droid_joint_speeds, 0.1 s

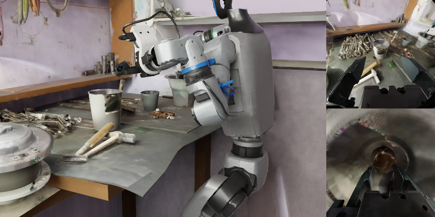R joints -90 -72 94 20 21 -14 74, 293 -228 67, -5 11 -99, 92 40 0, 41. L joints 15 44 91 -45 -38 82 -77, 166 269 191, 88 -39 -27, -39 -92 7, 82. Camera -367 951 272, 53 -82 -21, -84 -54 -1

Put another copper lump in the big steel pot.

[-0.01, 0.01, 0.00, 0.02, 0.01, -0.01, 0.03, 0.36, 0.00, 0.00, 0.00, 0.00, 0.00, 0.00, 0.00, 0.00]
